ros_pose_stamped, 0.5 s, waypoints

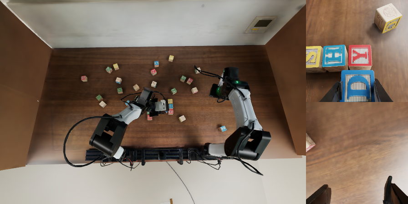R 331 -318 130, 22 -8 -97, -30 -95 1, 55. L 259 -15 55, 3 -75 -66, -100 -3 -1, 29. Camera 38 53 933, 30 0 -95, -1 -100 0
right_pose: {position: {x: 0.3313, y: -0.3177, z: 0.1298}, orientation: {x: 0.981, y: -0.152, z: 0.118, w: 0.021}}
right_gripper: {position: 0.0546}
left_pose: {position: {x: 0.2593, y: -0.0150, z: 0.0551}, orientation: {x: 0.651, y: -0.638, z: 0.299, w: 0.282}}
left_gripper: {position: 0.0291}

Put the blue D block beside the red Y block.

right_pose: {position: {x: 0.3314, y: -0.3176, z: 0.1298}, orientation: {x: 0.981, y: -0.151, z: 0.118, w: 0.022}}
right_gripper: {position: 0.0551}
left_pose: {position: {x: 0.2574, y: -0.0180, z: 0.0317}, orientation: {x: 0.654, y: -0.638, z: 0.285, w: 0.290}}
left_gripper: {position: 0.0000}
